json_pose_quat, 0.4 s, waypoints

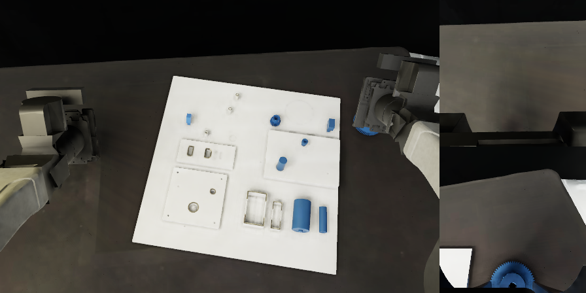R 527 -374 25, 67 -16 -73, -23 -97 1, 53. L 508 231 17, 71 -3 -71, -4 -100 0, 35. Camera 154 -14 735, 42 -4 -91, -7 -100 1
{"right": {"position": [0.527, -0.374, 0.025], "rotation": [0.045, 0.923, -0.105, 0.367], "gripper": 0.053}, "left": {"position": [0.508, 0.231, 0.017], "rotation": [0.008, 0.923, -0.017, 0.383], "gripper": 0.035}}

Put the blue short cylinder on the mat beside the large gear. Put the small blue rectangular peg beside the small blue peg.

{"right": {"position": [0.527, -0.373, 0.025], "rotation": [0.044, 0.923, -0.104, 0.367], "gripper": 0.051}, "left": {"position": [0.509, 0.231, 0.019], "rotation": [0.004, 0.923, -0.019, 0.384], "gripper": 0.034}}
